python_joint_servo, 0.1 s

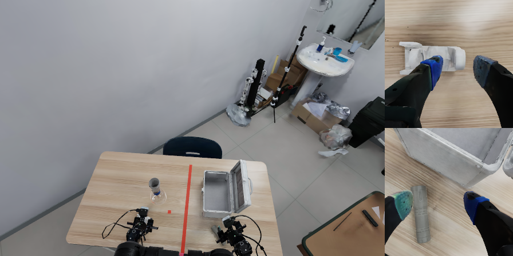R joints -38 50 -1 105 30 10 -14, 221 -217 118, 64 30 -71, 49 -87 8, 56. L joints 23 -16 -3 97 -15 -5 38, 229 210 53, 57 -4 -82, -8 -100 -1, 35. Camera -47 -59 1242, 63 4 -78, 7 -100 1
right.servo_j([-0.671, 0.878, -0.011, 1.837, 0.526, 0.181, -0.239])
right.gripper.move(0.056)
left.servo_j([0.394, -0.282, -0.048, 1.696, -0.260, -0.092, 0.669])
left.gripper.move(0.035)

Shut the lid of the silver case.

right.servo_j([-0.911, 0.834, 0.292, 1.872, 0.719, 0.197, -0.029])
right.gripper.move(0.066)
left.servo_j([0.374, -0.281, -0.041, 1.674, -0.258, -0.095, 0.659])
left.gripper.move(0.034)
